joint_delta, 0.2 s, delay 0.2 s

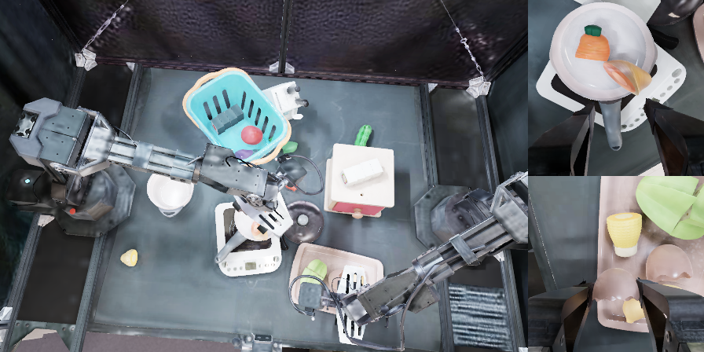R joints 35 9 23 0 56 42, -218 -177 52, -1 2 -100, 100 -9 -1, 38. L joints -5 16 -4 -1 76 -55, -51 39 131, -2 -2 -100, -65 -76 2, 43. Camera -234 21 923, 34 1 -94, 7 -100 2

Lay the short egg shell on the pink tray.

R500513521497476504462 L502498508500501497499
